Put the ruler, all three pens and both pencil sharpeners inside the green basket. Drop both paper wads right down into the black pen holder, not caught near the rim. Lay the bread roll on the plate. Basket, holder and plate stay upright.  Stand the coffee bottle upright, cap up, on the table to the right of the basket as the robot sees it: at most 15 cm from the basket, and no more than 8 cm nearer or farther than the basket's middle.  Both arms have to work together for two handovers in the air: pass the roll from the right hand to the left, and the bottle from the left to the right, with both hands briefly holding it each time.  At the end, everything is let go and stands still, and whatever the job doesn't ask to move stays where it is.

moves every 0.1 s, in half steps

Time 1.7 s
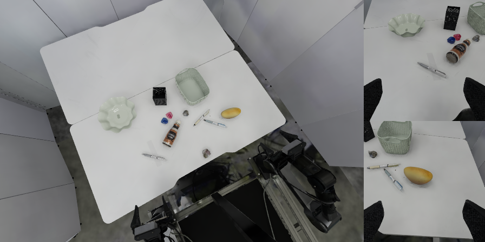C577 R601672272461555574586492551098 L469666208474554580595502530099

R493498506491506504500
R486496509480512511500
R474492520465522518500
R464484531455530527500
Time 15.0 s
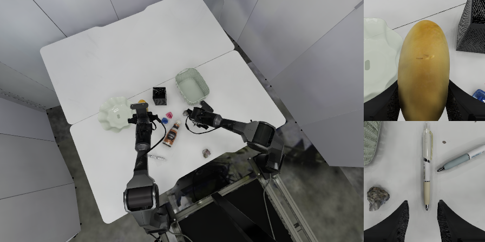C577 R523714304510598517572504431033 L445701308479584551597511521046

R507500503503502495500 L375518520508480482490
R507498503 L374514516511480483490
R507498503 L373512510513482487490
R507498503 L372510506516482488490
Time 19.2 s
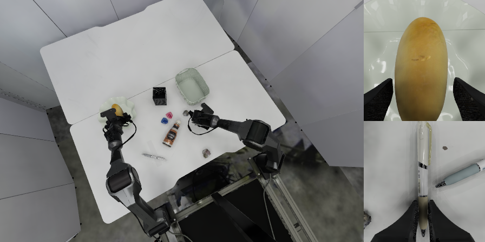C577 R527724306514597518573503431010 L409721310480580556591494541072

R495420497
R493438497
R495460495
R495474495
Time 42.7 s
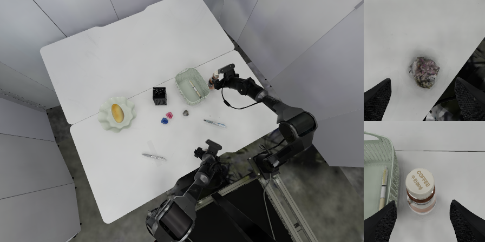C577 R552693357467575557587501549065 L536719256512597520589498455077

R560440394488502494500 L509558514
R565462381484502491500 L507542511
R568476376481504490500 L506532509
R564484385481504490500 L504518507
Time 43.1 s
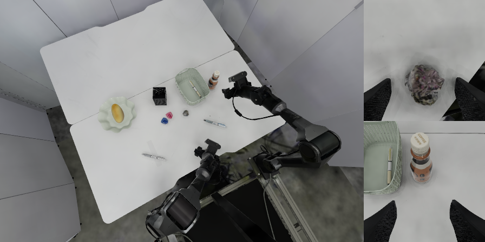C577 R563686339472580552588500547065 L537726258512597520589498455077

R558486395482502492500 L503508503
R543488418486502493500 L503500503502500500460
R531492440489500496500 L502500502502500500460
R517496465493500497500 L502500502502498500460
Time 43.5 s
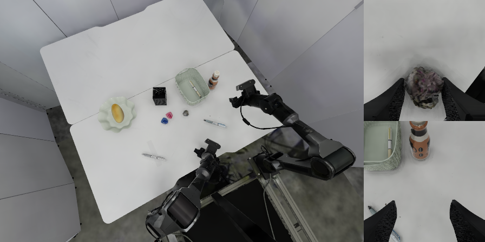C577 R570684327475584547589500546065 L537727258512597520589499455040

R506498480 L502500502502498498460
R502498489 L504500499500500498463
R500498492 L504500499500500498463
R500498492 L502478498500500500463
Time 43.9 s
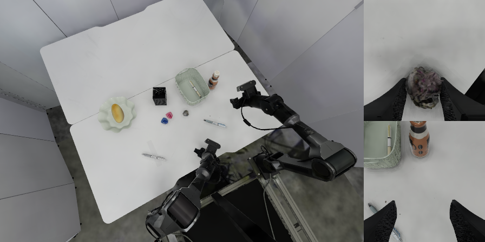C577 R571684326475585547589500546065 L537727258512597521590499456038

R500498492 L502456498
R500498492 L500430498
R499498494 L502412498
L501434496
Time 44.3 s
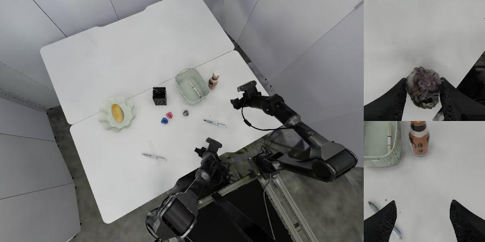C577 R571683325476585546589500546065 L537718259512597522590499456038

L501462496
L501484496
L503490495
L503488497
L503488497
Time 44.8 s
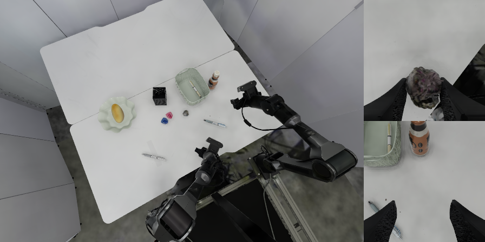C577 R571683325476585546589500546065 L537716258512597521590499456038

L502490498
L502494500
hold
hold
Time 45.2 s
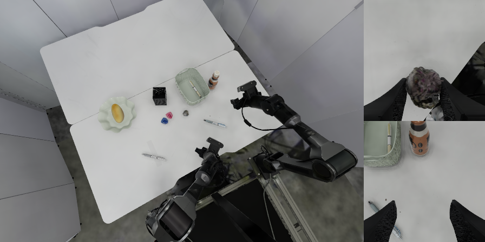C577 R571683325476585546589500546065 L537715258512597521590499456038

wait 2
L481494517502498500490
L465488535506496499490
L435478566510490498490
L412472590514486497490
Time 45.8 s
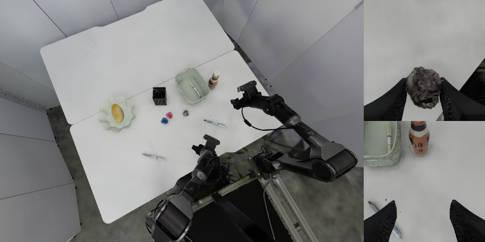C577 R571683325476585546589500546065 L531713264511597524591500458037

L397466607518484496490
L393460615521484495490
L391458617523484495490
L392458619523484495490
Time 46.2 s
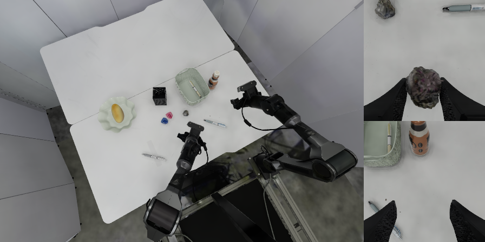C577 R571683325476585546589500546065 L512706282510594534594501467037

L392458619523484495490
L391462617521484495490
L391468615520484496490
L388470613520484496490
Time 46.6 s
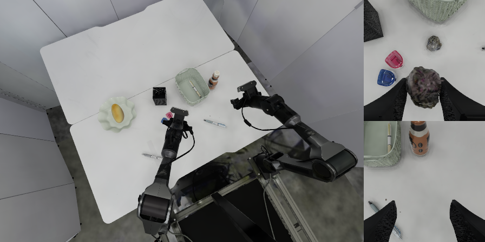C577 R571683325476585546589500546065 L495699301509588546597502476037

L388470612520482496490
L387470610518482496490
L394472602516484496490
L398476593514486497490
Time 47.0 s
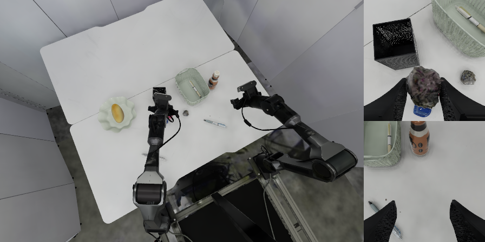C577 R571683325476585546589500546065 L477692320507582556599502486037

L421486569508488498490
L441494548505490497490
L466504524502494498490
L482508510
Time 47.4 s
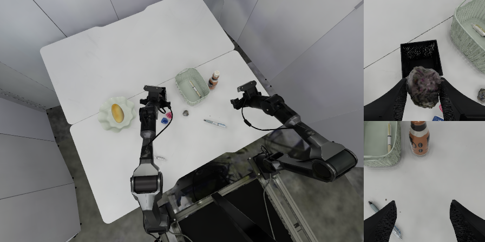C577 R571683325476585546589500546065 L469690327505580560600501490037

L491512504
L492510502
L490510502
L492508502
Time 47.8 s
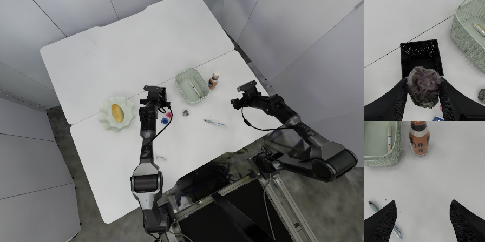C577 R571683325476585546589500546065 L469691328505580559600501490037

L494504501
L496502501
hold
hold
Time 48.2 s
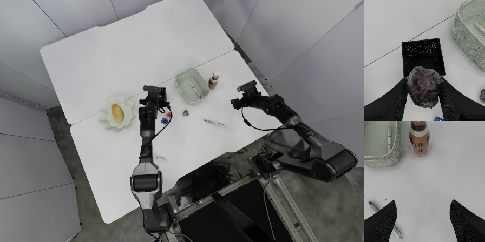C577 R571683325476585546589500546065 L468691328505581559600501491036

hold
hold
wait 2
L503502522502496500490
L504504544502492500490
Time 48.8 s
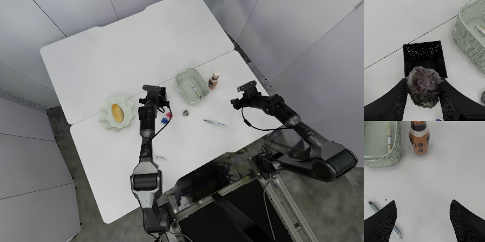C577 R571683325476585546589500546065 L467691330504580560600500492036

L507514558502490498490
L511526557498492498490
L510528545
L511528530
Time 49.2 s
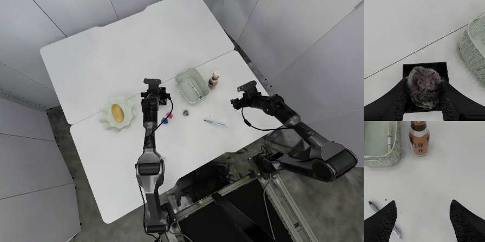C577 R571683325476585546589500546065 L467695340503579561600499497036

L507516513
L507506503
L508500498498500502524
L508498498498500502524
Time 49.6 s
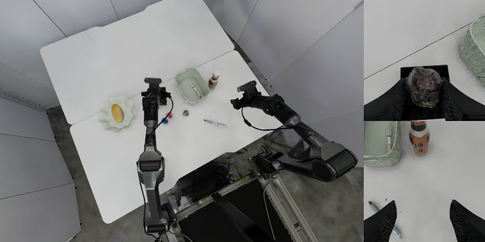C577 R571683325476585546589500546065 L468696341503579561600499497048

L508500498498500502520
L506498499
L505500497
hold
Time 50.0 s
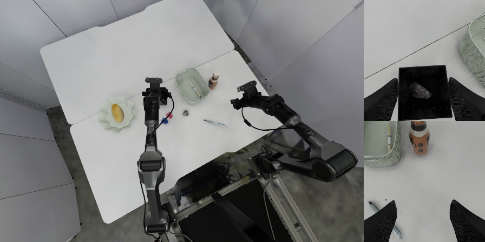C577 R571683325476585546589500546065 L468696341502580561600500497059

hold
hold
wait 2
L501480494
L499460488
